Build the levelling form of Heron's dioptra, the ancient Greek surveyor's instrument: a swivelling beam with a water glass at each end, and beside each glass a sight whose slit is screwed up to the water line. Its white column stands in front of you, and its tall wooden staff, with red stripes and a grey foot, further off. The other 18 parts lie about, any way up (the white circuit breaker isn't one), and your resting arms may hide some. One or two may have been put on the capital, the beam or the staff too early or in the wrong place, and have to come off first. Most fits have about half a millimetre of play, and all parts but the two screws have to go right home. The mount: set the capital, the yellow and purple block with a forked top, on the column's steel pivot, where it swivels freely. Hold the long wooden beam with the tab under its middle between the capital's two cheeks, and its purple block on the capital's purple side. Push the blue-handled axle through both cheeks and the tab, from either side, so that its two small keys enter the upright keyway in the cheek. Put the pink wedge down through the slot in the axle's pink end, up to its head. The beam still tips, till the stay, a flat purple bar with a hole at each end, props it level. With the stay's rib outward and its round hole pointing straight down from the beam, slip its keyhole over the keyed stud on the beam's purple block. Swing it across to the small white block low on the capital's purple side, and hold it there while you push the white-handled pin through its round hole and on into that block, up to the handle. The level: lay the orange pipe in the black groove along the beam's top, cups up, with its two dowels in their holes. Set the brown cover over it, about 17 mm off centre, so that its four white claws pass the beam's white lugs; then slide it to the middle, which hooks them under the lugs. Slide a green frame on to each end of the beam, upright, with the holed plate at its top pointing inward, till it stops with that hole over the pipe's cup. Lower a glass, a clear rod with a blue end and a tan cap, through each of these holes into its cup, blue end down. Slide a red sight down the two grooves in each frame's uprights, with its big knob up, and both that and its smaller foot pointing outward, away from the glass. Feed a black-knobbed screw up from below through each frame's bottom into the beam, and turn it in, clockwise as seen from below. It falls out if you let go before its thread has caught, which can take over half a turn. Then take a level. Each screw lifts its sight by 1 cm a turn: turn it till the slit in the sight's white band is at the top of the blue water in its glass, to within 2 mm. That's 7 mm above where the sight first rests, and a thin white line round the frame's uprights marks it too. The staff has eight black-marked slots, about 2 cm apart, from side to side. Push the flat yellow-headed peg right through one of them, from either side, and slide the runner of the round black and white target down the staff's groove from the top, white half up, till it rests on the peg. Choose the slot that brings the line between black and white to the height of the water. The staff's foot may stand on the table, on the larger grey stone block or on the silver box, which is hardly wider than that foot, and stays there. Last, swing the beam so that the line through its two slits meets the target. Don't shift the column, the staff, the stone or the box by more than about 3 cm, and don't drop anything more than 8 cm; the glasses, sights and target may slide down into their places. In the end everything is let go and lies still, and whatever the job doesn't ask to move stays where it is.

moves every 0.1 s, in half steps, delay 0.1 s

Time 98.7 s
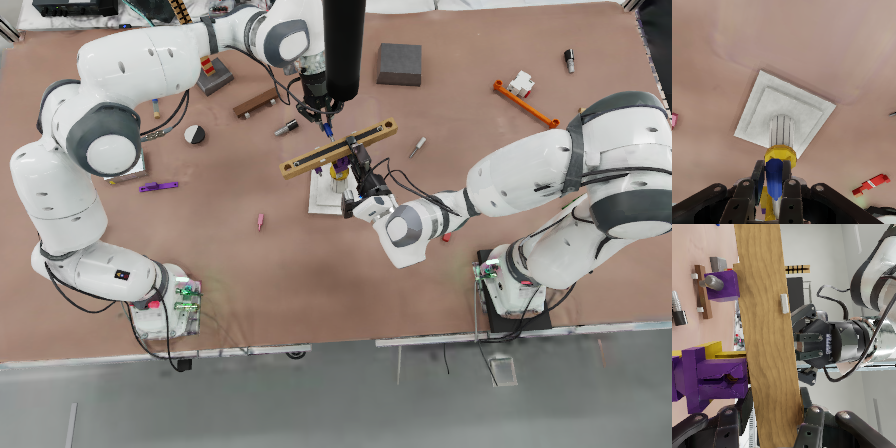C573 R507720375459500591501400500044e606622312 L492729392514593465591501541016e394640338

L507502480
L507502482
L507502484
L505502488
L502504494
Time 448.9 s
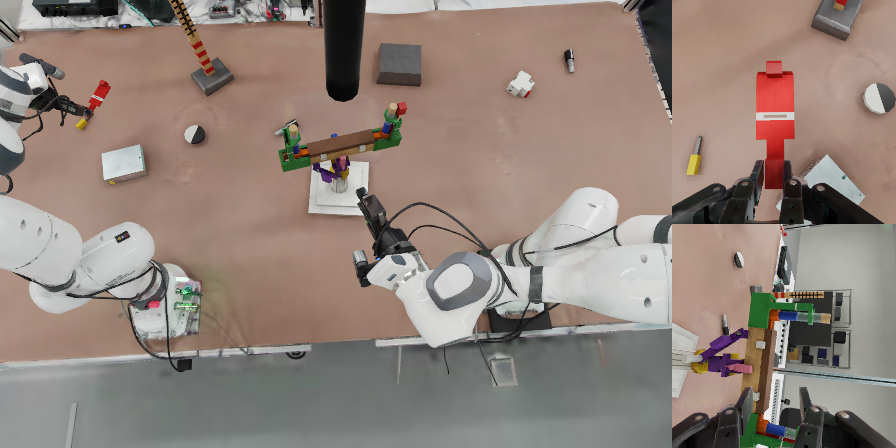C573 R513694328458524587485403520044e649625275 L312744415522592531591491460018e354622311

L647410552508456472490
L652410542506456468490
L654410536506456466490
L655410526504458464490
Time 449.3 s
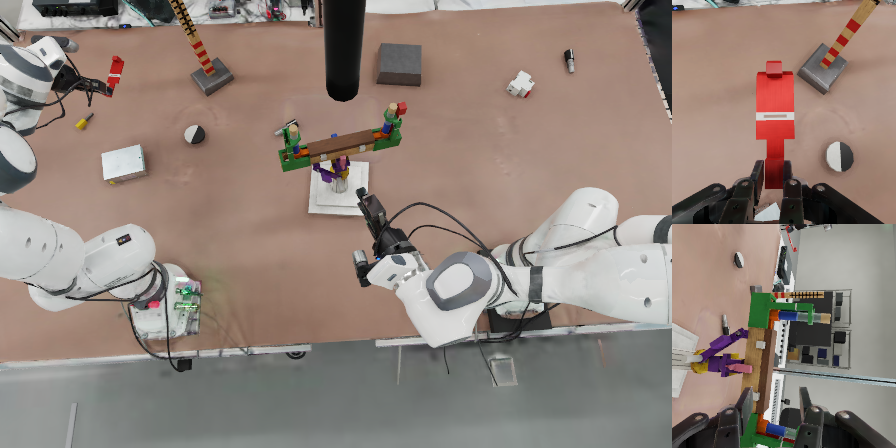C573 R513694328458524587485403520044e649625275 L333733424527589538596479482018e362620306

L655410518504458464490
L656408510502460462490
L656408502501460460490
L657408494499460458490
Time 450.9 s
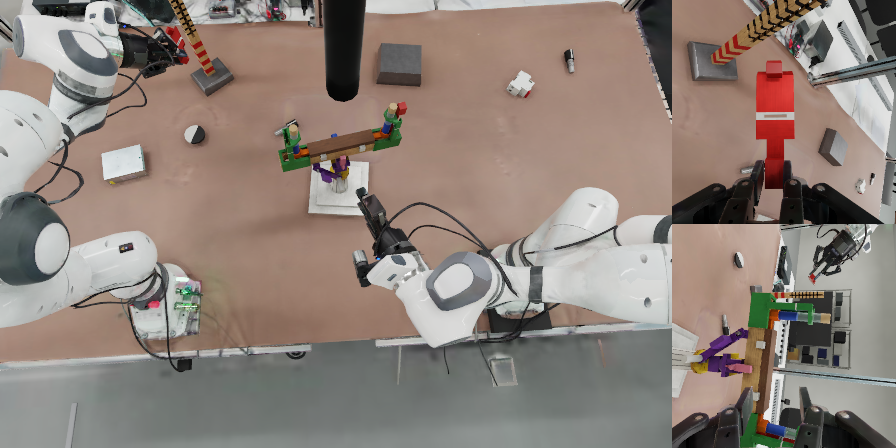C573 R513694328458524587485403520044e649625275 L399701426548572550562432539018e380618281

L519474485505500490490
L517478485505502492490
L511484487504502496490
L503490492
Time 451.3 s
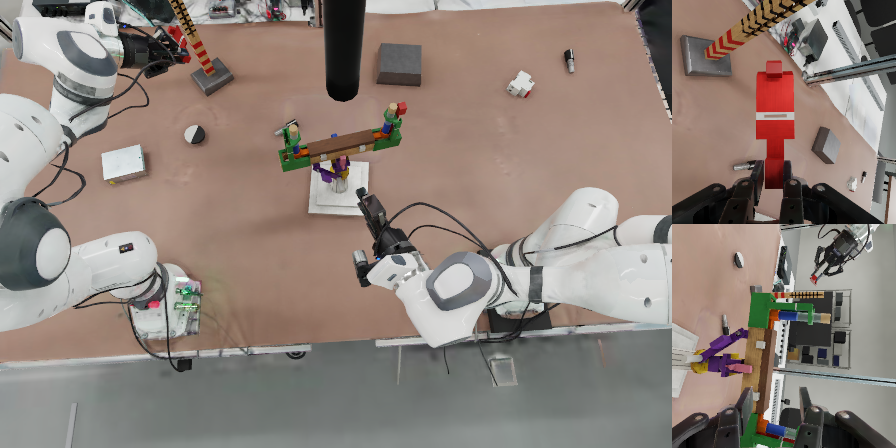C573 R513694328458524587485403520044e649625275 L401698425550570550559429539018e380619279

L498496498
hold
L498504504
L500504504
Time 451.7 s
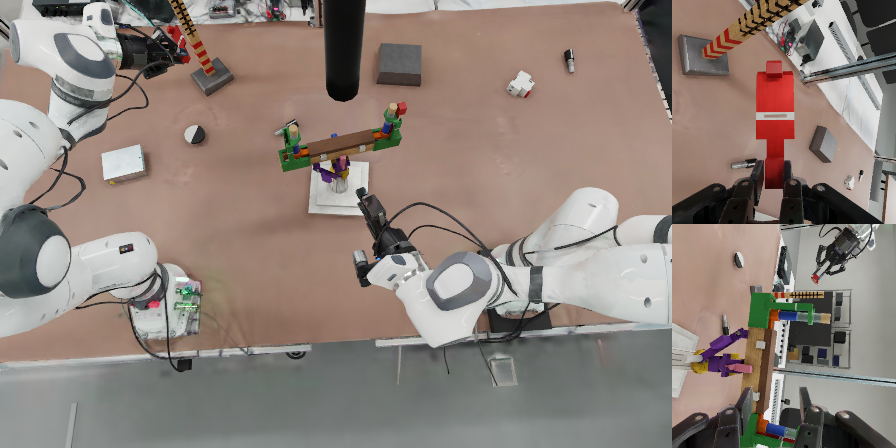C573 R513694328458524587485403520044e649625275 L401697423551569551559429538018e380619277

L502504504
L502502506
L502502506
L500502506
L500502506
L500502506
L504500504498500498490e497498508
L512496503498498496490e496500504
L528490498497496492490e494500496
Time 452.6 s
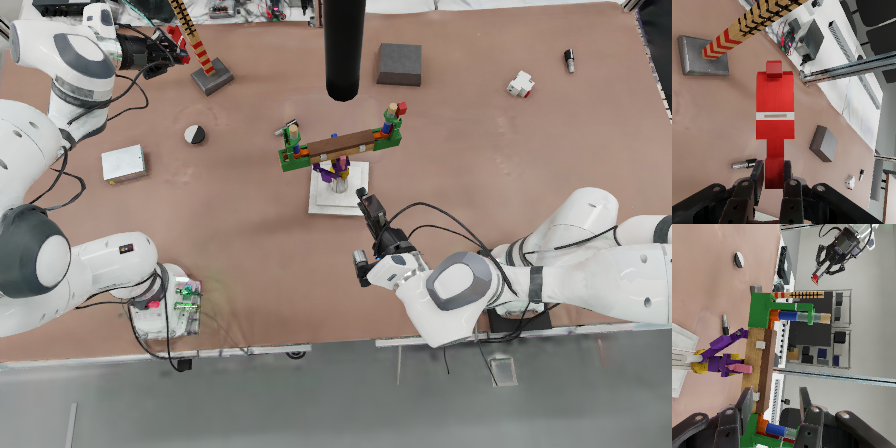C573 R513694328458524587485403520044e649625275 L401697423551569551559429537018e380619277

L545480493493492486490e493500488
L559470486489486481490e489502477
L572460479487482477490e486504465
L582448469486478473490e483506453
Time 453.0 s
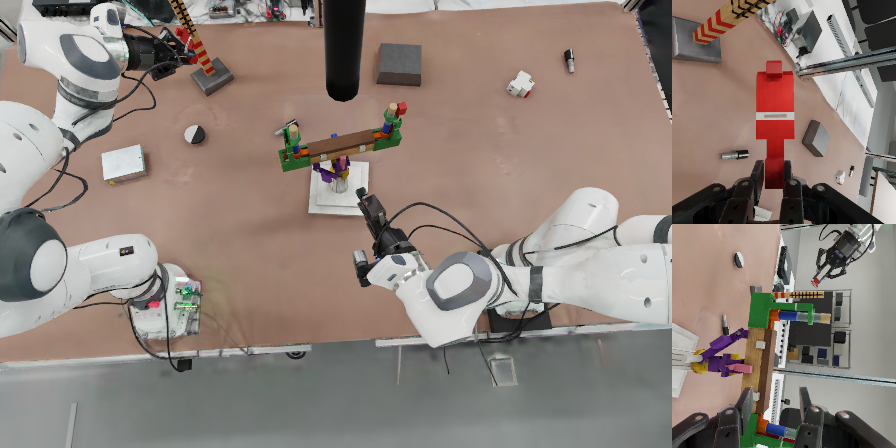C573 R513694328458524587485403520044e649625275 L408696422555567549554426541018e379619276

L591436460484474469490e480508443
L596430448482474465490e472512432
L598428434478472461490e465514428
L597430422477472458490e457516425
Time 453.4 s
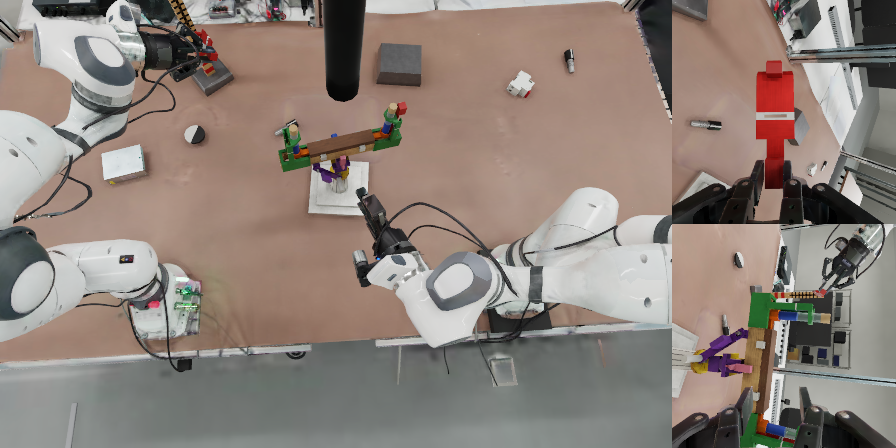C573 R513694328458524587485403520044e649625275 L424688417561562549537423553018e375619272

L596432412471472456490e447518424
L594432404467474454490e438520428
L589432397465476452490e430522433
L583432393461478451490e424524439
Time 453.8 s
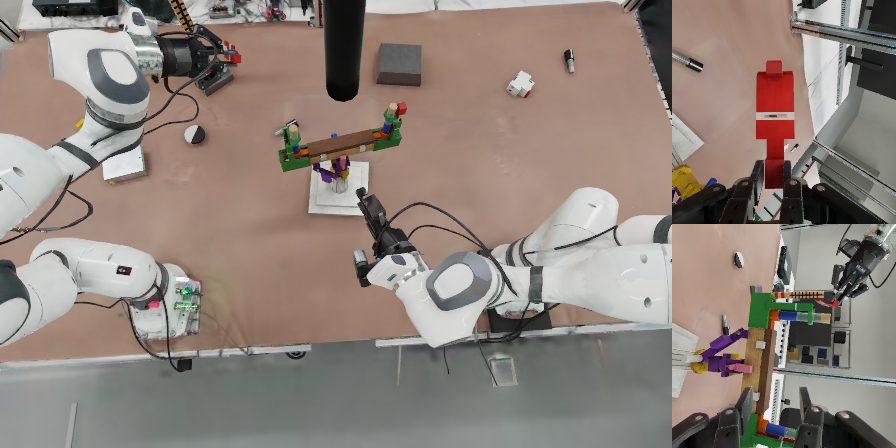C573 R513694328458524587485403520044e649625275 L442678406570555547512427567018e368621264

L577434391457480451490e417526447
L569436388455482451490e413528456
L561440388453484453490e410528464
L553444389451486455490e410530472
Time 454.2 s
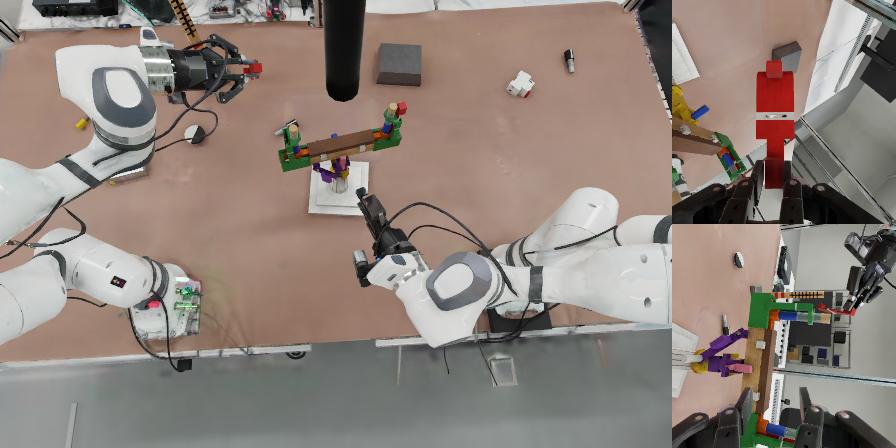C573 R513694328458524587485403520044e649625275 L457669391579546541490444582018e358623260

L545448393451486457490e411530480
L537452398452488461490e413530486
L530458406454490465490e418530493
L522462413458494467490e424528497
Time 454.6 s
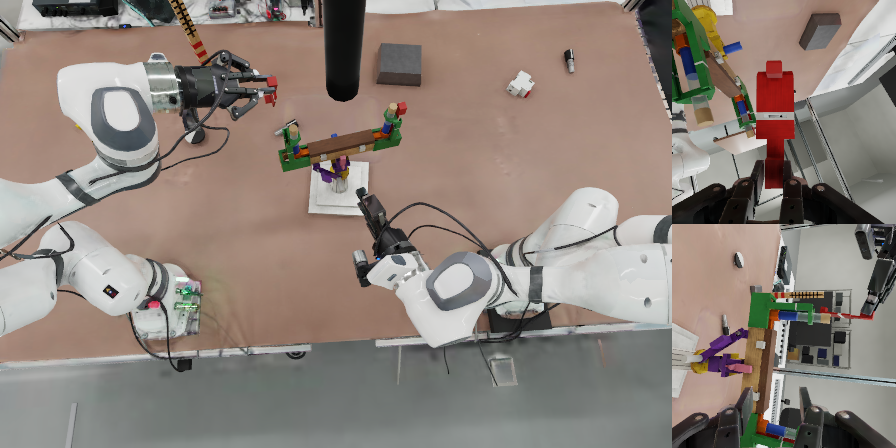C573 R513694328458524587485403520044e649625275 L467662376586538534477470593018e347626259

L513468425462494471490e432528500
L506472438467494478490e442526498
L499476452473496482490e452522497
L494480466481496487490e462520494
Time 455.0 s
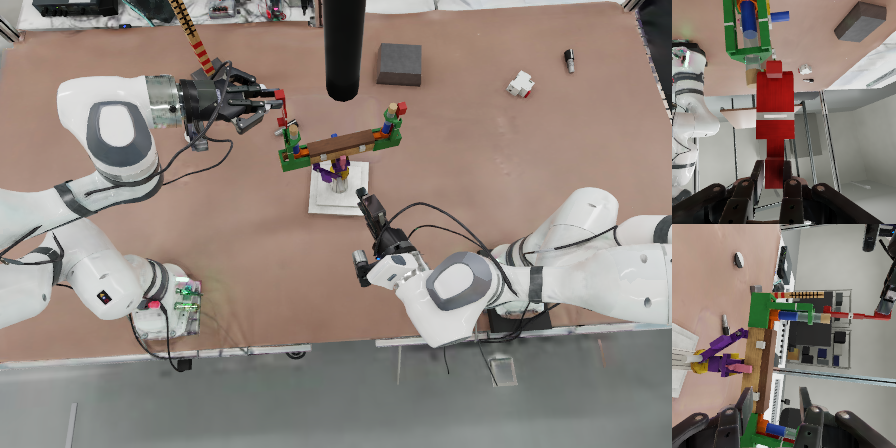C573 R513694328458524587485403520044e649625275 L472658365590533527474492596018e339628261

L489486479491496491490e472516492
L487488485494496496490
L487490489496494496490
L487488491498494498490
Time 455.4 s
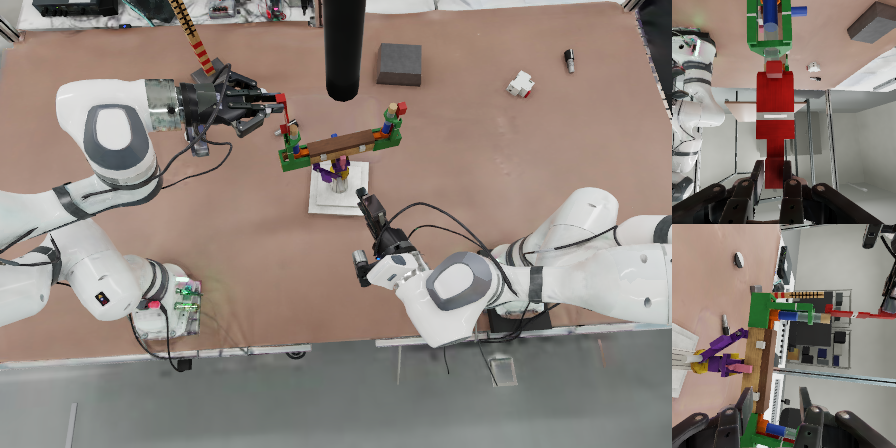C573 R513694328458524587485403520044e649625275 L472657363592531525474498597018e337629261

L487488491
L487488489
L489492489
L493496490
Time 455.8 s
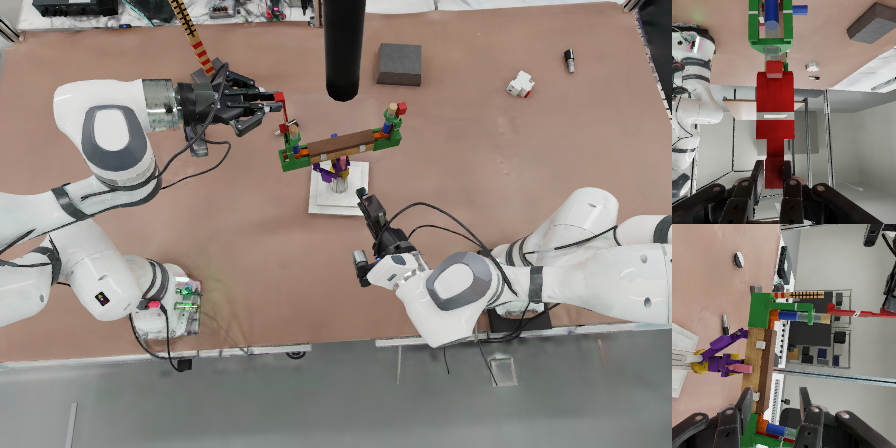C573 R513694328458524587485403520044e649625275 L471656363591530527472499596018e336629261

L496500494
hold
hold
L502504504
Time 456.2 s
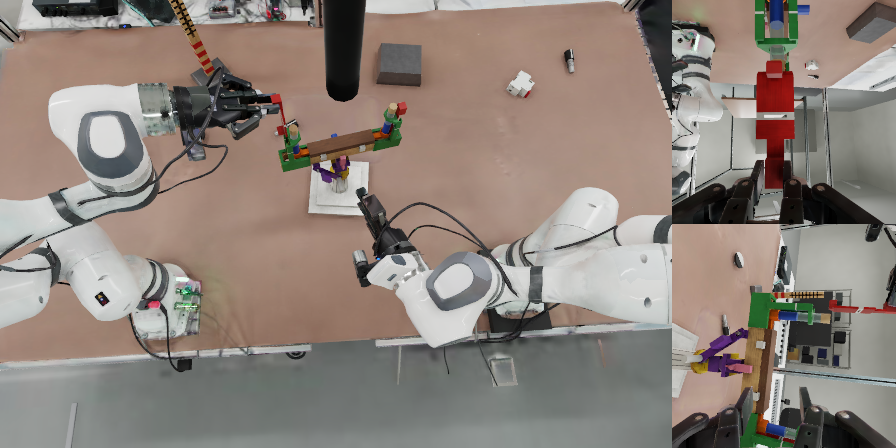C573 R513694328458524587485403520044e649625275 L470656361591530527471499596018e334631259

L502502504
L502502504
L502502504
L502502504
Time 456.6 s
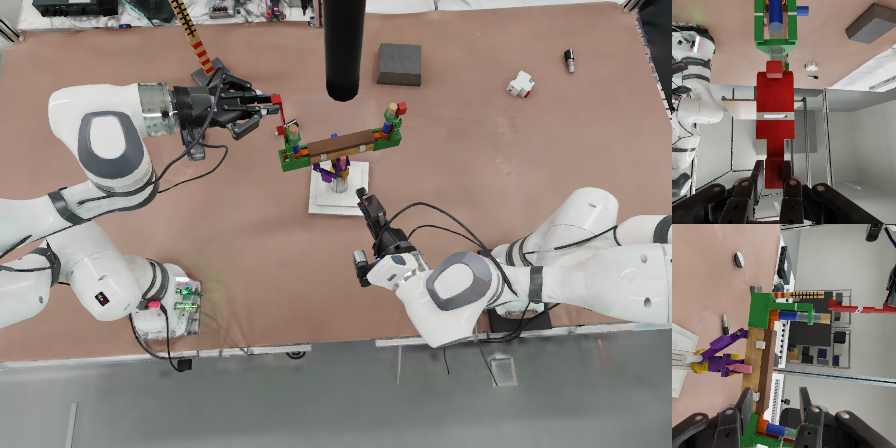C573 R513694328458524587485403520044e649625275 L470656361591530527472499596018e334631259

L502502504
L502502504
L502502504
L502506504
L502512504
L502522504
L502530504
L502528504
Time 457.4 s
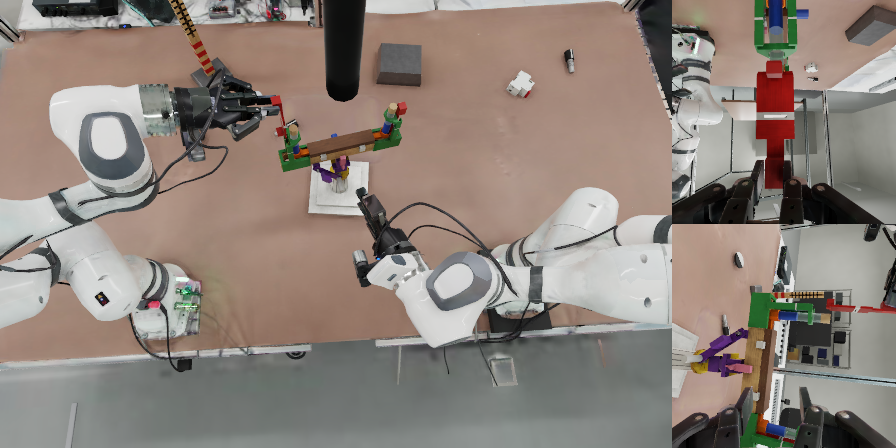C573 R513694328458524587485403520044e649625275 L470658361591531528471499596018e334631259

L504524504
L506514502
L506506502
L508502503
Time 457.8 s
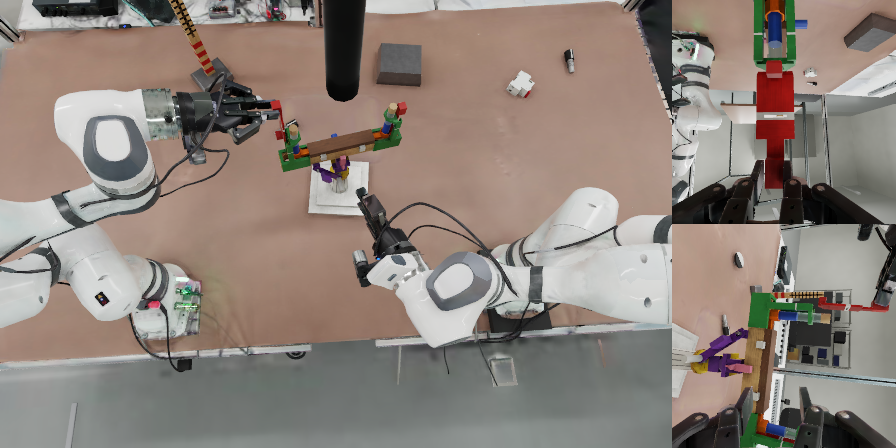C573 R513694328458524587485403520044e649625275 L469661361590532528471499596018e334631259

L508500503
L508500503
L508500503
L508500503
L506498504
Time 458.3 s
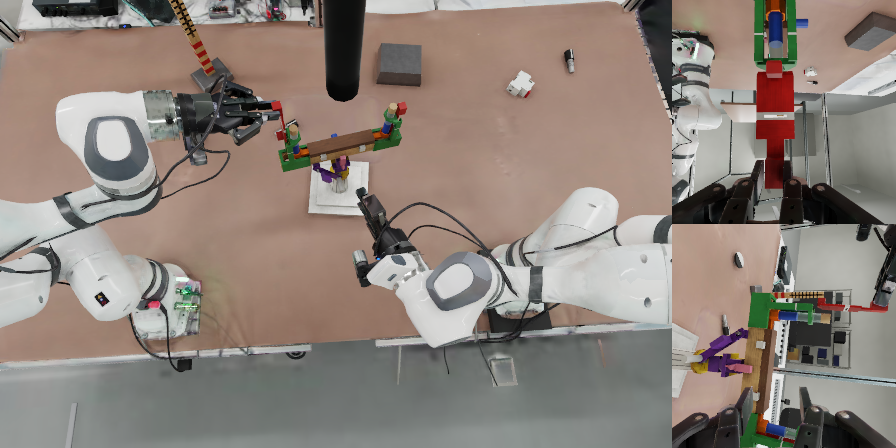C573 R513694328458524587485403520044e649625275 L470661361591532528471499596018e334630260

L504496504
L502494504
L502492504
L502492502
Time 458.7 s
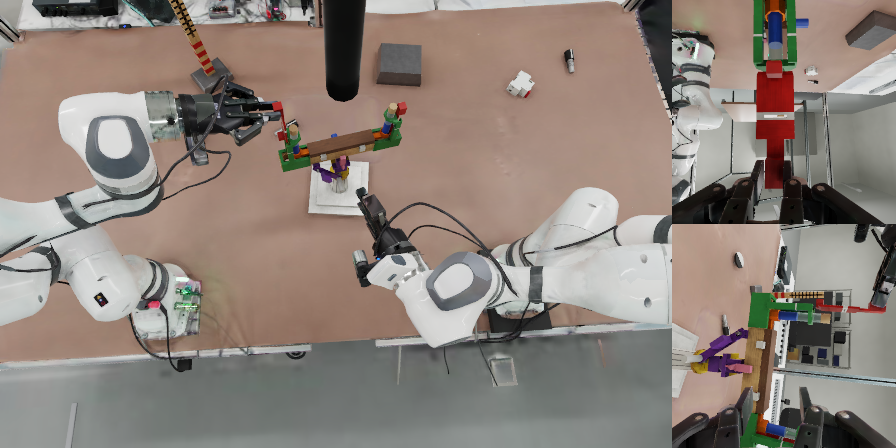C573 R513694328458524587485403520044e649625275 L470662361591531527471499596018e334630261

L502494502
hold
hold
hold
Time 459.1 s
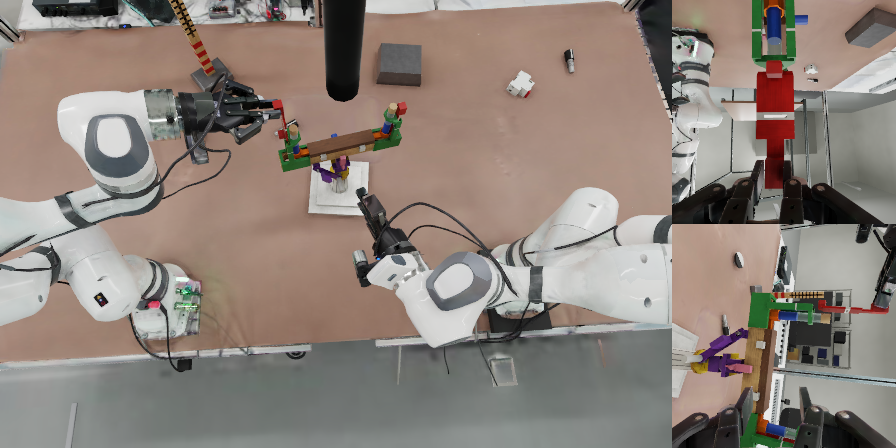C573 R513694328458524587485403520044e649625275 L470661362591531528471499596018e334630261

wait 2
L498502500
L498504500500502498490
L498506500
L498508498
L500506496
L500506494
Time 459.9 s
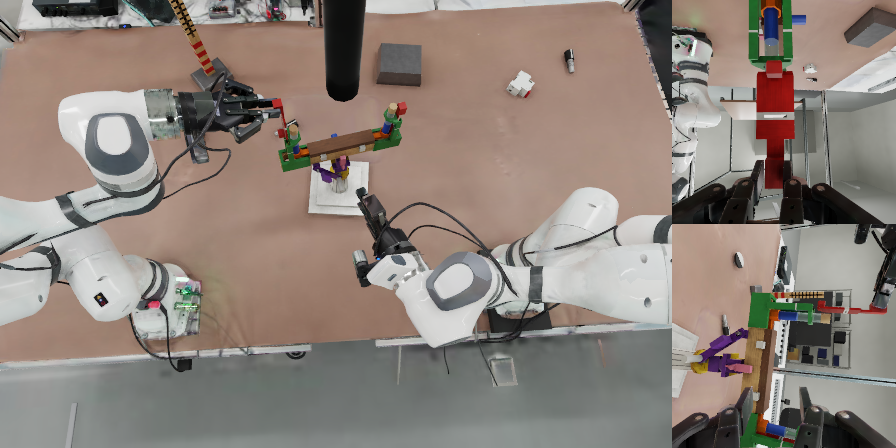C573 R513694328458524587485403520044e649625275 L470661363591530528471499596018e334630261

L501504492
L501504492
L501504492
L500504494
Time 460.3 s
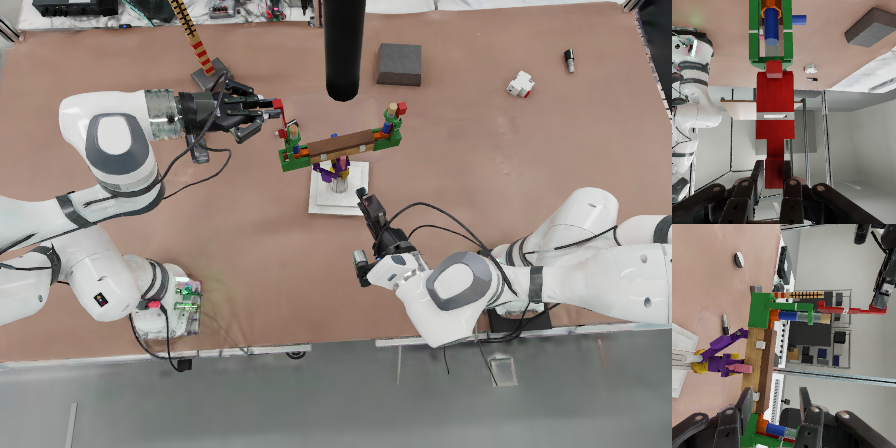C573 R513694328458524587485403520044e649625275 L470662362591530528471499596018e334630262

L498504494
L498504496
L498504498
L498502498
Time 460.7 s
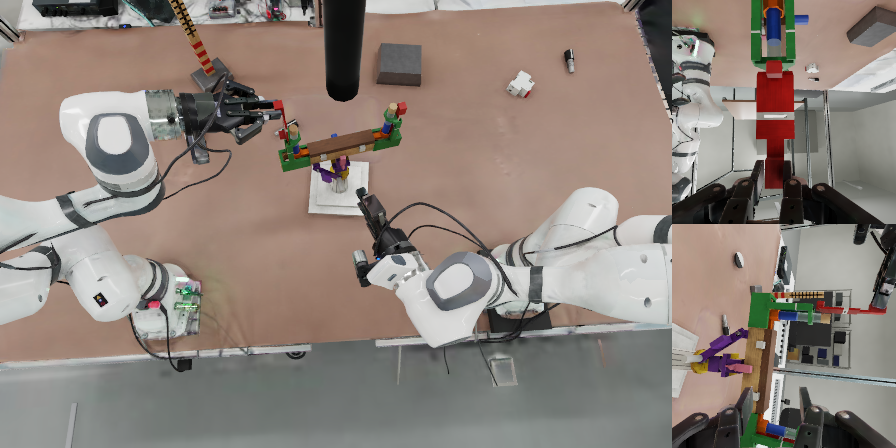C573 R513694328458524587485403520044e649625275 L470662362592530527472499596018e334630262

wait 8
L498500498
L496502498
L496502498
hold
hold
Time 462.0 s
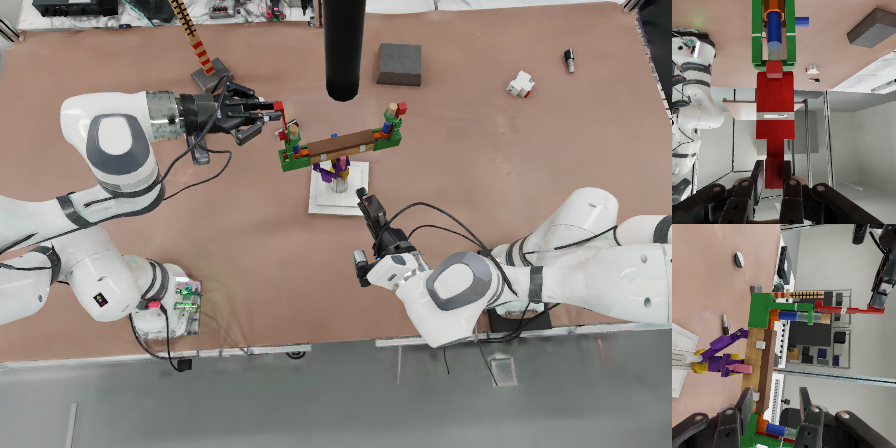C573 R513694328458524587485403520044e649625275 L470663362592530527472499596018e334630262

hold
hold
hold
hold
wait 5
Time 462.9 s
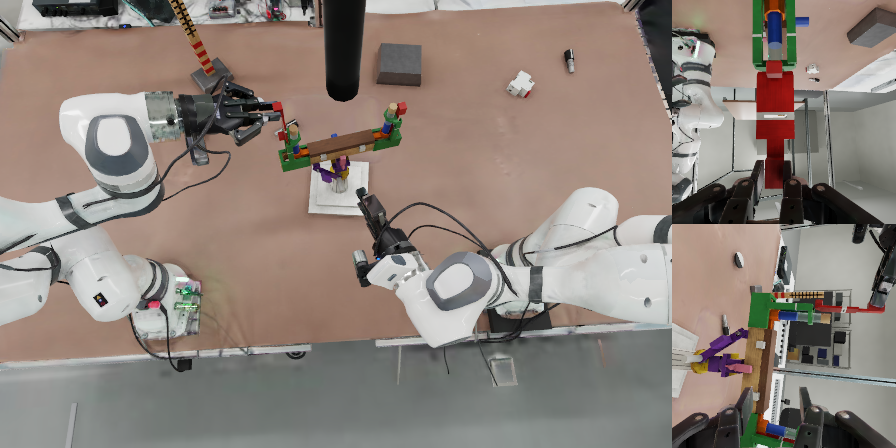C573 R513694328458524587485403520044e649625275 L470662362592530527472499596018e334630262

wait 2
L500504502498500498490
L500506502
L500508500
L502510500
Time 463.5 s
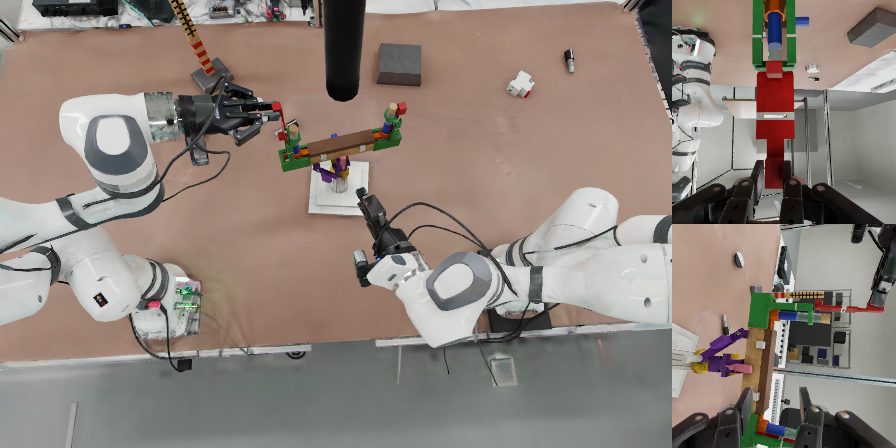C573 R513694328458524587485403520044e649625275 L469663362592529527472500596018e334630261

L504508498
L506504498
L508502501
L510502501
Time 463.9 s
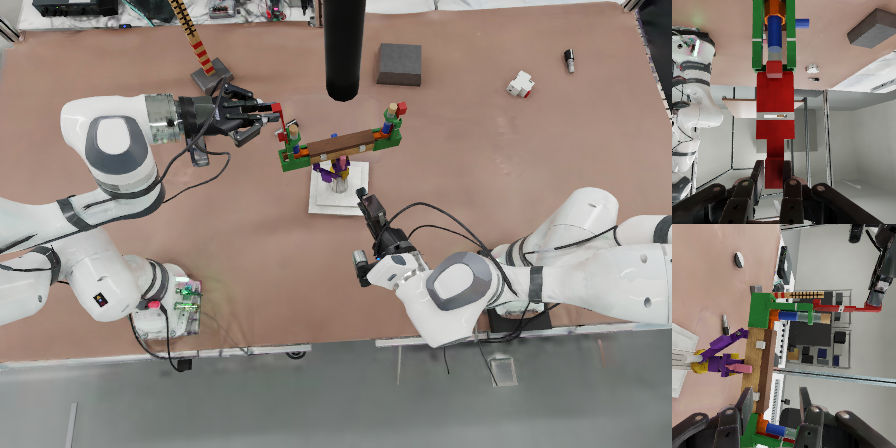C573 R513694328458524587485403520044e649625275 L469664362592529527472500596018e334630262

L510502501
L512502501
L512502501
L512502501
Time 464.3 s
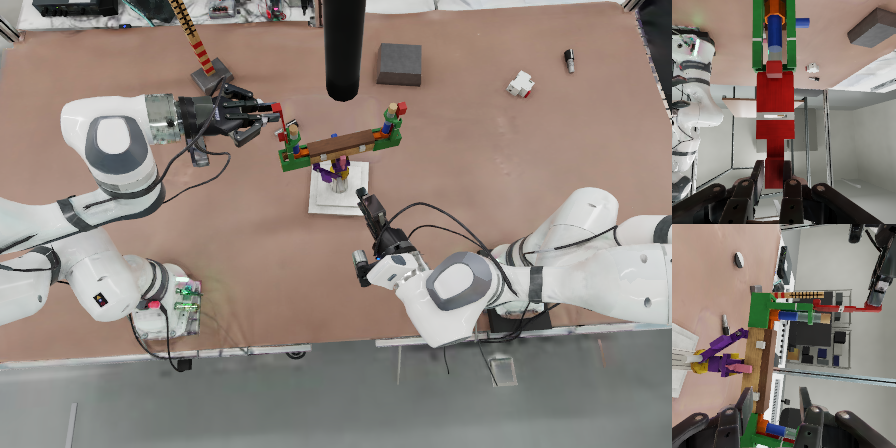C573 R513694328458524587485403520044e649625275 L469664362592529527472500596018e334630262

L512502503
L512502503
L510502503
L510502505
L508502507
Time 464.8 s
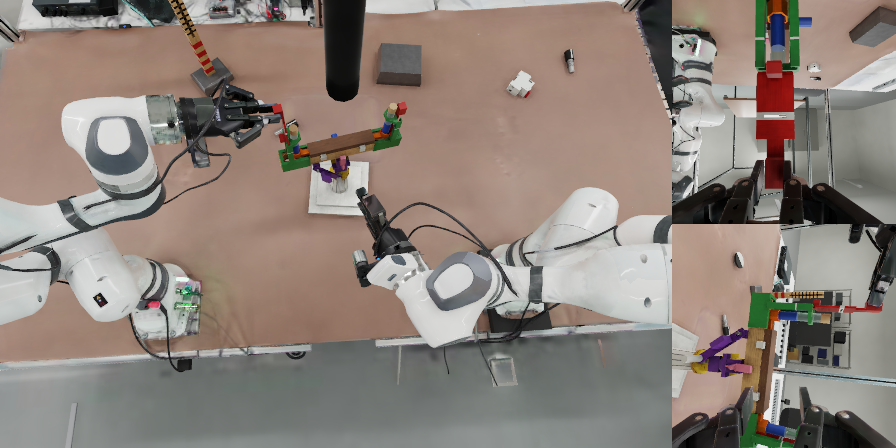C573 R513694328458524587485403520044e649625275 L470664361592528526473500596018e333630262

L507502508
L505502510
L503500508
L502498506
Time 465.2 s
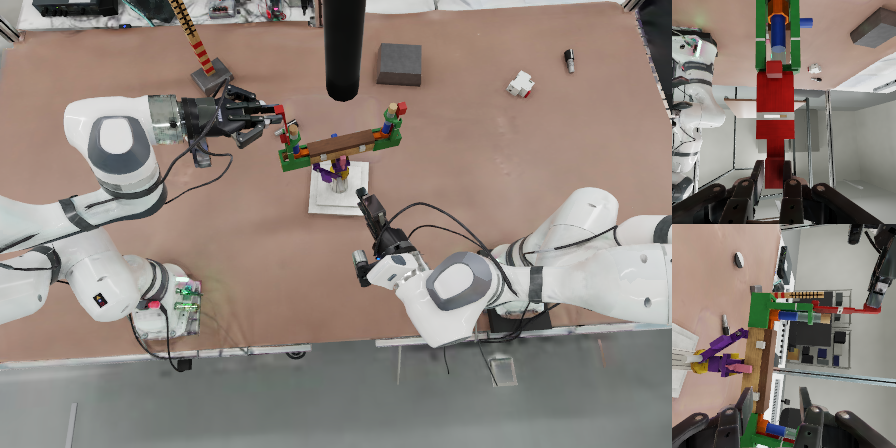C573 R513694328458524587485403520044e649625275 L471664361592529526473500596018e334630262

L500498504
hold
hold
hold
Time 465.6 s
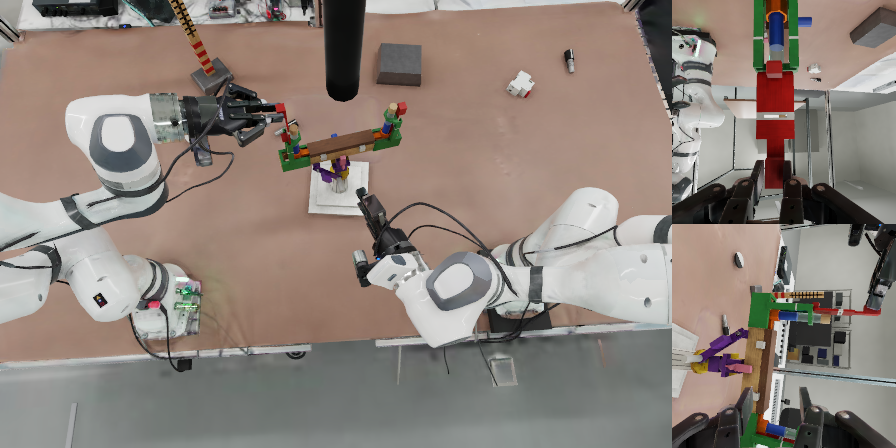C573 R513694328458524587485403520044e649625275 L471664362592529526473500596018e335629263

hold
L498502500
L498504498
L498508498
L498510498
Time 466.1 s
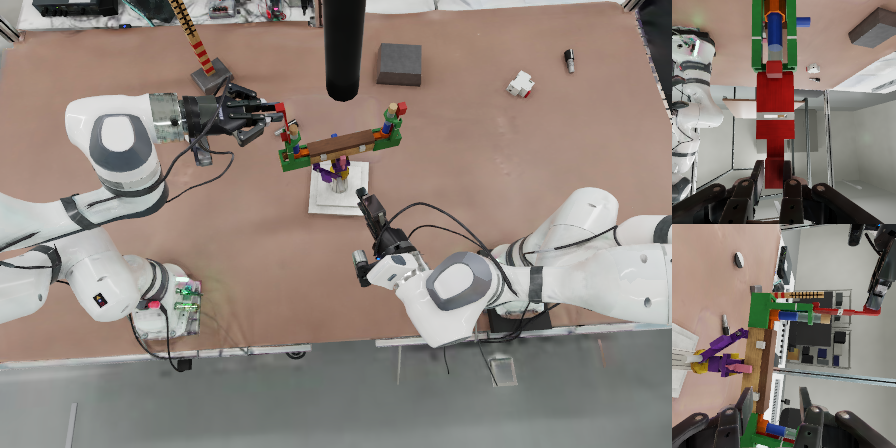C573 R513694328458524587485403520044e649625275 L471664362592529527472500596018e335629263

L498514498
L498516498
L498516498
L498514496
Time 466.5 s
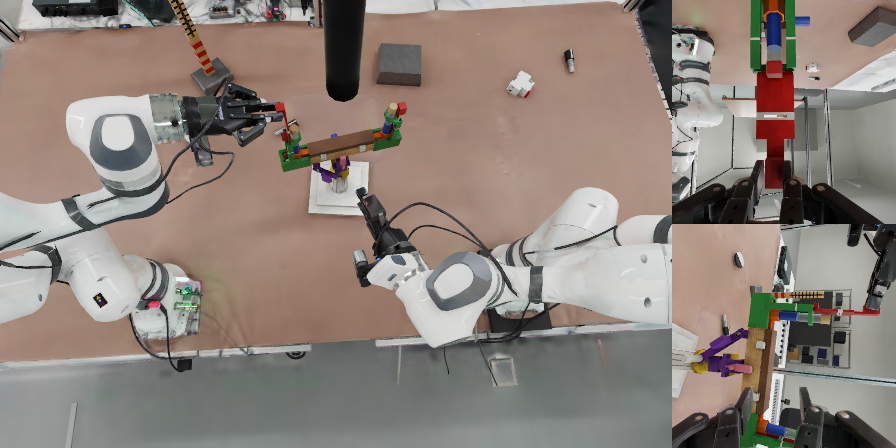C573 R513694328458524587485403520044e649625275 L471664362592528527472500596018e335629263

L498512496
L498512496
L498512496
L498512496
L498508496
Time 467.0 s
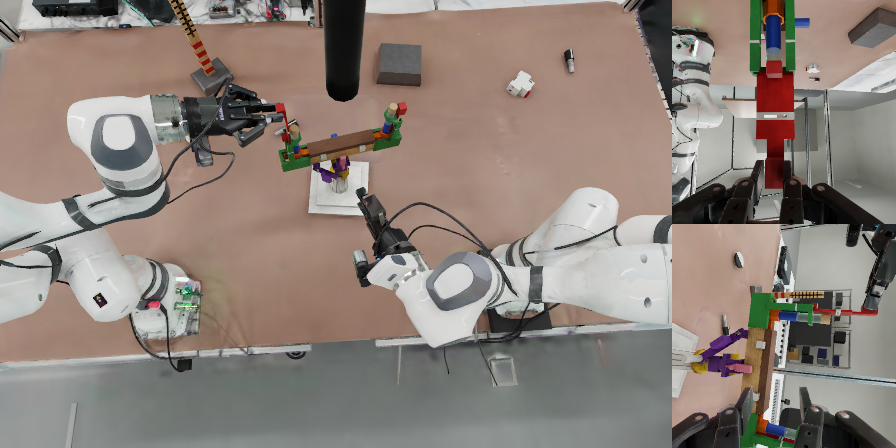C573 R513694328458524587485403520044e649625275 L471665362592529527472500596018e335629263

L498504496
hold
hold
hold
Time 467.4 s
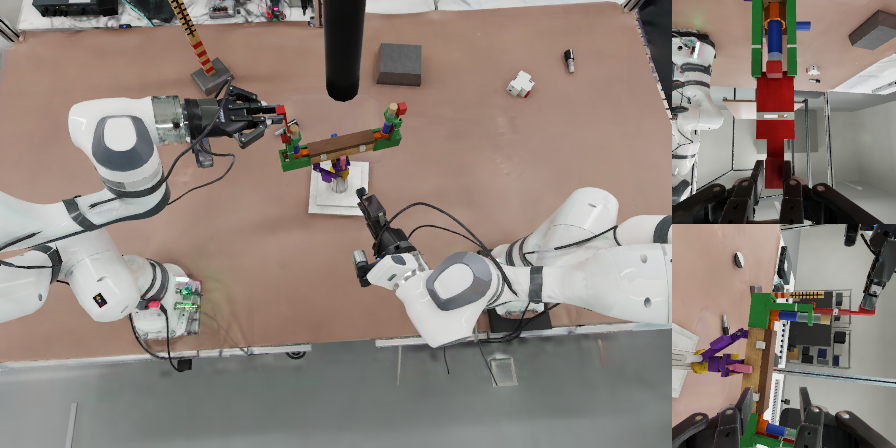C573 R513694328458524587485403520044e649625275 L471666362592529527472500596018e335629264

hold
L498512498
L498524498
L498536498
L498542500
L500542502
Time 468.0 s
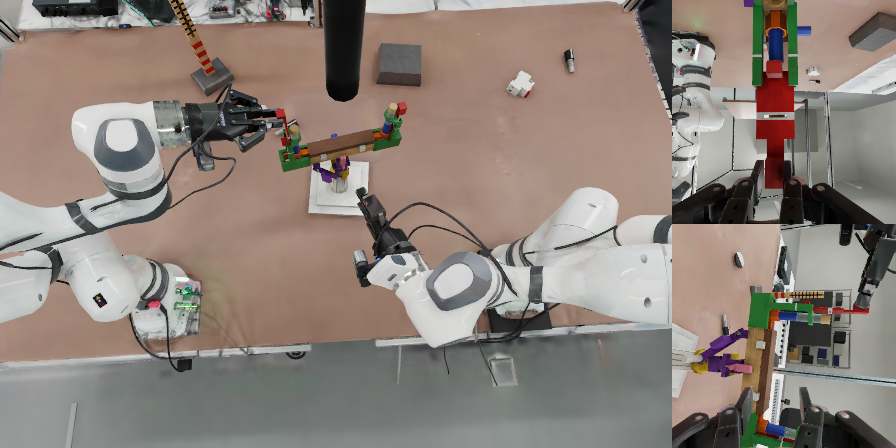C573 R513694328458524587485403520044e649625275 L470670362592529527472500596018e335629264

L502542504
L504542504
L504542502
L504542502
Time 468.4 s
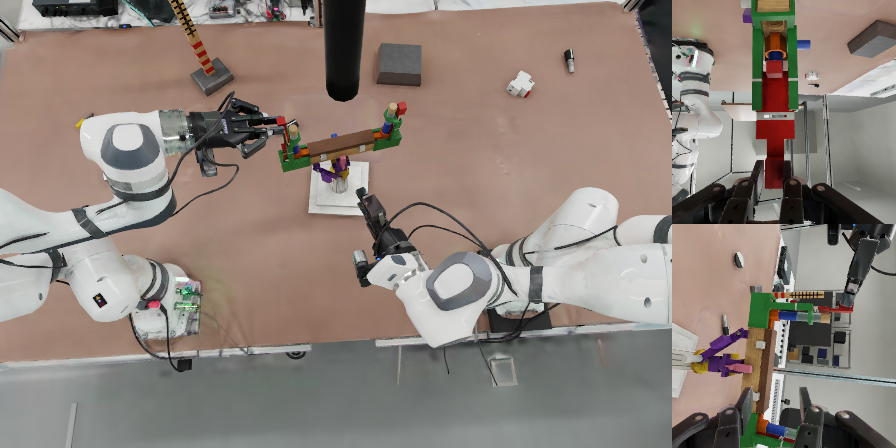C573 R513694328458524587485403520044e649625275 L470676362592529527471499596018e336628265

L504540502
L502538504
L502538506
L502526506
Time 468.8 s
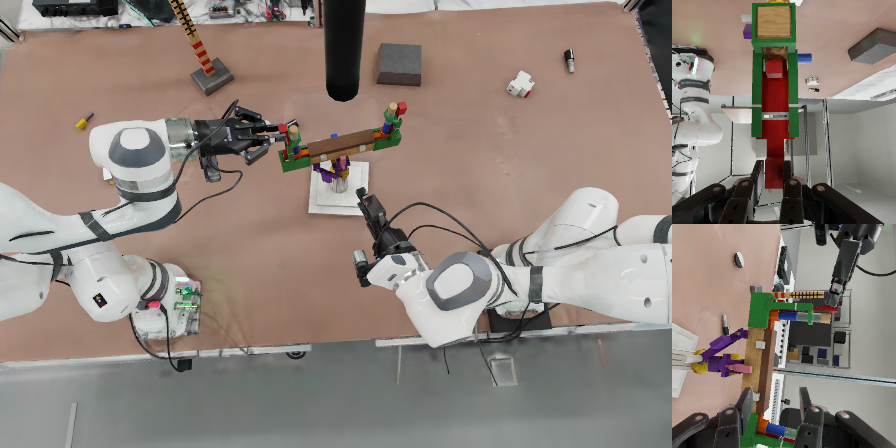C573 R513694328458524587485403520044e649625275 L470683361591530527472499596018e338627266

L501514508
L501504508
L501498508
L501496508
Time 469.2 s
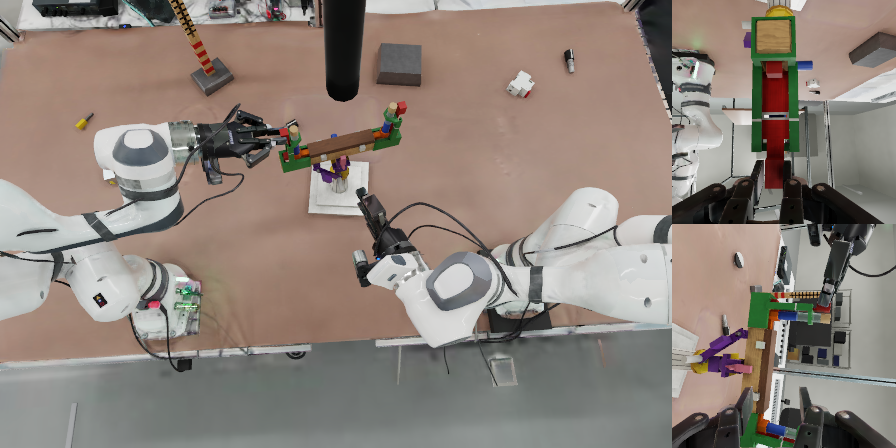C573 R513694328458524587485403520044e649625275 L470686361591530527472499596018e339626267

L502498506
L502498504
hold
hold
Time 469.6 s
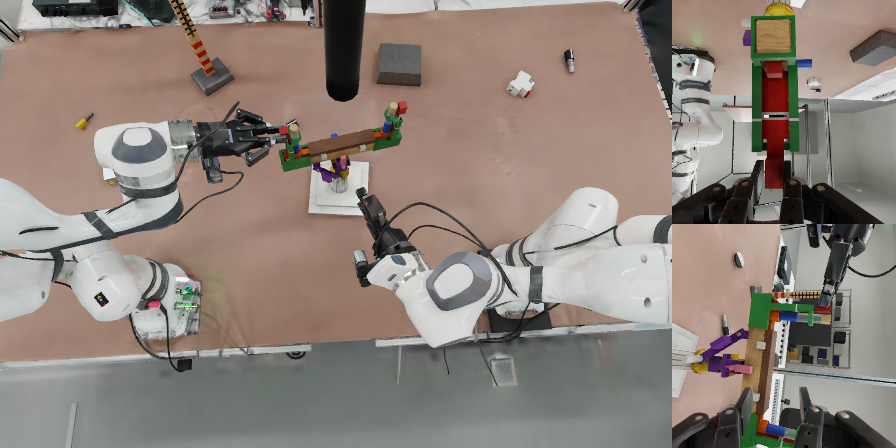C573 R513694328458524587485403520044e649625275 L470686362592529527472500596018e340626266

hold
hold
hold
hold
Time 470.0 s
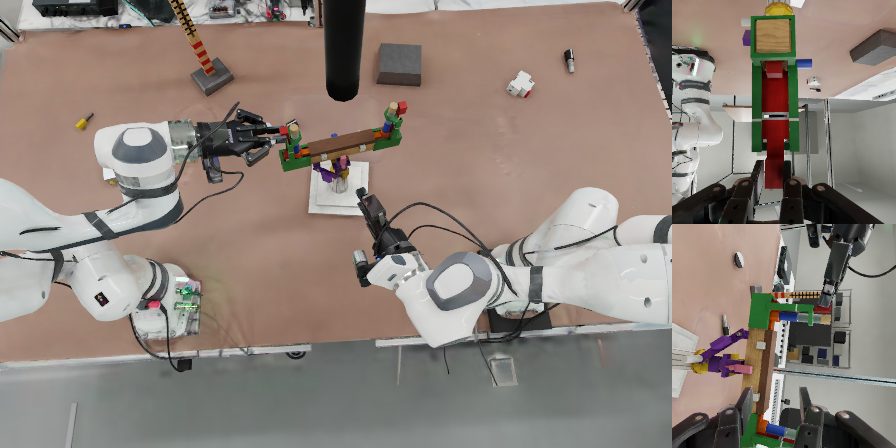C573 R513694328458524587485403520044e649625275 L470686362592529527472500596018e340626266

hold
hold
hold
L502498502500500502526
L502498502500500502526
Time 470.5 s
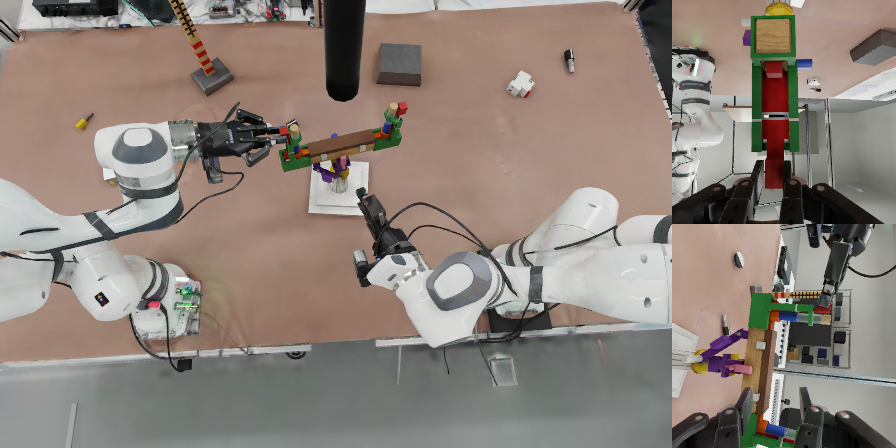C573 R513694328458524587485403520044e649625275 L470686362592529526472500596018e340626266

L500498502500500502526
L500500502500500502518
L498504502500498502505
L498506502
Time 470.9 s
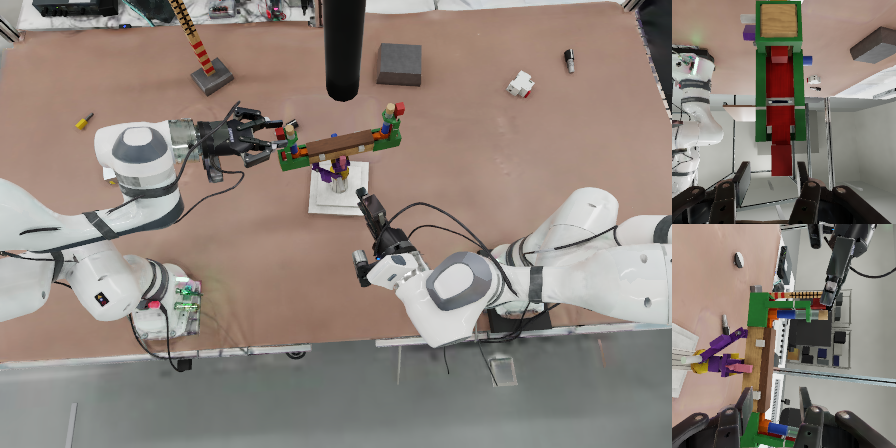C573 R513694328458524587485403520044e649625275 L470685362592529526473499596044e340626266

L496506502
L496504502
L496502502
hold
